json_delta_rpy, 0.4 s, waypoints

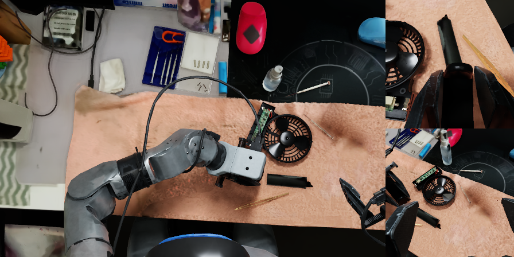R 159 -279 199, 74 33 -58, 37 -93 -5, 82. L 177 -121 50, -29 -73 -62, -93 36 1, 27. Camera 110 9 980, 17 -1 -98, -6 -100 0

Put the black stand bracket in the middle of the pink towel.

{"left": {"position": {"x": 2.4, "y": -0.5, "z": -4.5}, "rotation": {"roll": -0.1, "pitch": 0.0, "yaw": 0.3}, "grip": 0.00}}
